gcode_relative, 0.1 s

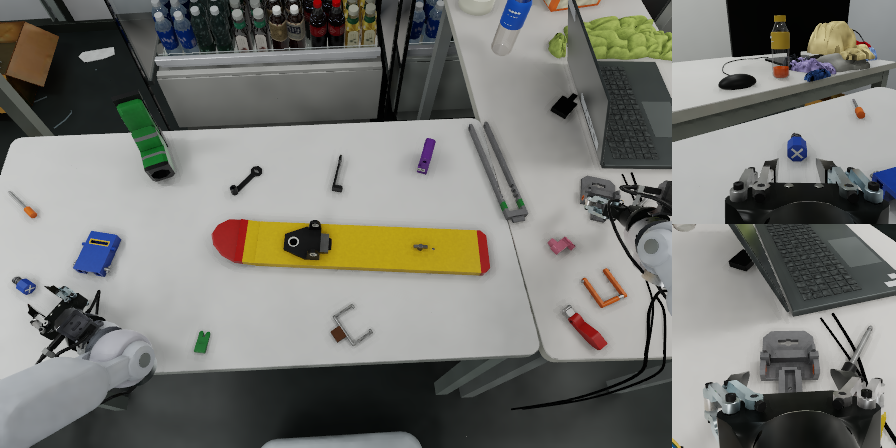R 652 -571 49, 68 -20 -71, -29 -96 0, 90. L 476 624 30, 50 80 -34, 85 -53 0, 42. Camera 168 37 896, 47 -1 -88, -3 -100 0

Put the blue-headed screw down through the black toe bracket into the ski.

T2 G91 G1 X3.8 Y5.8 Z-1.7 A0.0 B0.0 C0.0 S40.9
